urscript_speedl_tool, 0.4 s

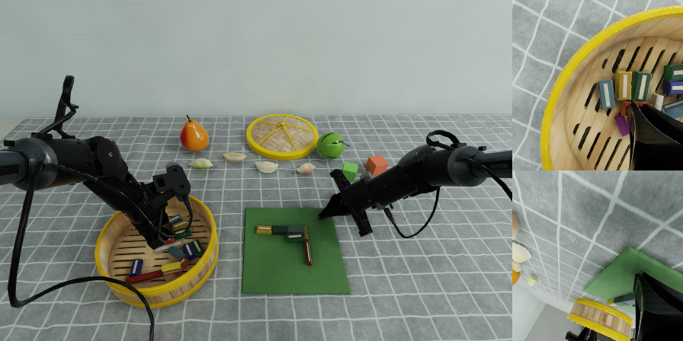R 153 488 379, -60 79 9, 31 34 -89, 0. L -178 464 321, 21 97 11, 45 1 -90, 7. Camera 507, 0 68 73, 100 0 0

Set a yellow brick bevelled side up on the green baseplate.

speedl(in_tool([0.000, 0.000, 0.000, 0.00, 0.00, 0.00]), a=5) # right
rq_move(255) # right
speedl(in_tool([-0.001, 0.000, -0.010, 0.14, -0.10, -0.69]), a=5) # left
rq_move(235) # left
